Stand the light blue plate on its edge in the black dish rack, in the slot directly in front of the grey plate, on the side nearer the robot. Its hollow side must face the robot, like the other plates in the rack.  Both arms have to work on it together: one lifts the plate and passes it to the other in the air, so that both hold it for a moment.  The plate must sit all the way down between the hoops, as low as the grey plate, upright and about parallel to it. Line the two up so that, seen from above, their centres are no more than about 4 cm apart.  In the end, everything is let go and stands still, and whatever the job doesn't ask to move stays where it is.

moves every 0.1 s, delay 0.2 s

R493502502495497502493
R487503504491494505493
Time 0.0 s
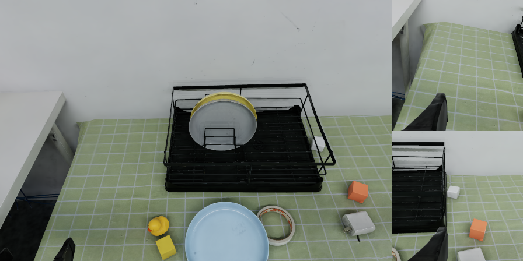C548 R588605293508531595600499493100 L433612291496538592599487509100

R479504508486491507491
R475502510484490508494
R472503511482490508491
R471503513482490509493
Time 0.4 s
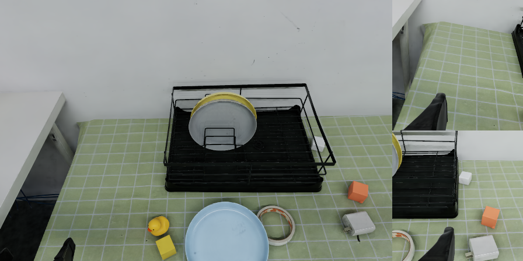C548 R584607294500542591600502499089 L433612291496538592599487509100

R470506513481491508490
R469508514481492508493
R468510514480492507491
R467512514480493507494
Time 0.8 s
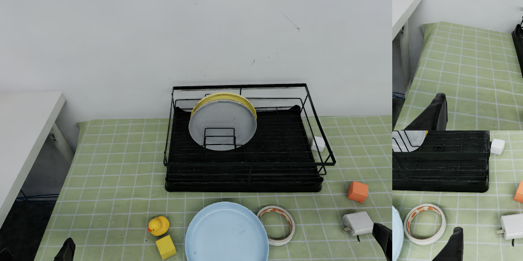C548 R575610297486561578599512508077 L433612291496538592599487509100

R467515514480493506491
R466518513479493505493
R465521513478494504490
R465523513477494503493
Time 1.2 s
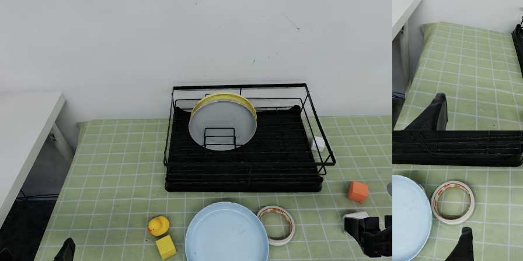C548 R565615301475576560597522511065 L433612291496538592599487509100

R464527513477495503491
R464529512477495503494
R465531511478495503491
R466530510480495503493
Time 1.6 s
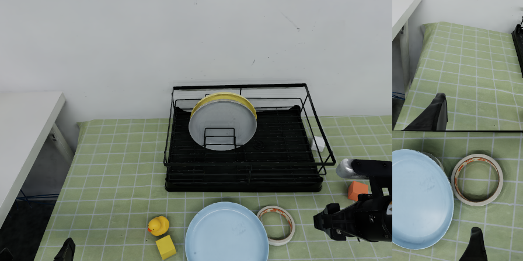C548 R554624306470588536595529510052 L433612291496538592599487509100

R471527508483496503490
R475524505485497502493
R484515502491498502500
R491507500495498501500
